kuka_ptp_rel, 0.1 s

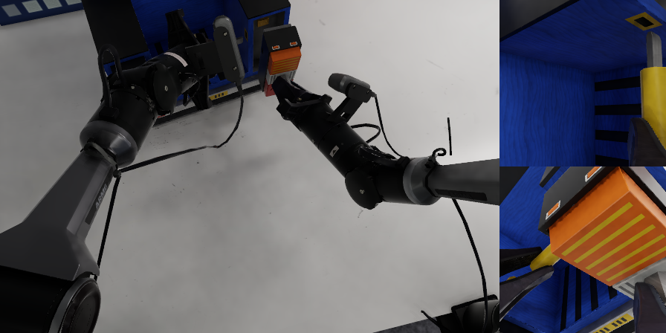R joints 32 110 -44 18 -52 37, 432 -78 126, 93 32 -18, 10 -69 -71, 19. L joints -24 115 -89 -21 17 87, 506 34 156, 67 -43 -61, -71 -9 -70, 16. Camera 91 66 683, 36 -9 -93, -24 -97 0

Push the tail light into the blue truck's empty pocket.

R: PTP_REL {A1 -0.09, A2 0.28, A3 -0.36, A4 -0.09, A5 0.03, A6 -0.23}
R: GRIP(7.2)
L: GRIP(0.0)
